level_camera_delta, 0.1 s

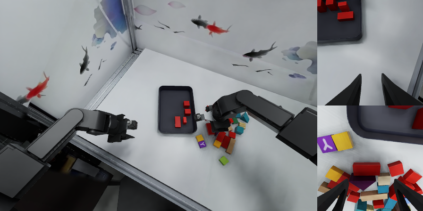R 251 617 250, 0 100 2, -10 -2 100, 74. L -110 570 187, 57 82 6, -4 10 -99, 32. Base. Camera 682, 0 87 49, 100 0 0

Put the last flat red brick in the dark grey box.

R503506500500500500501 L500500500500500500501 B500500500
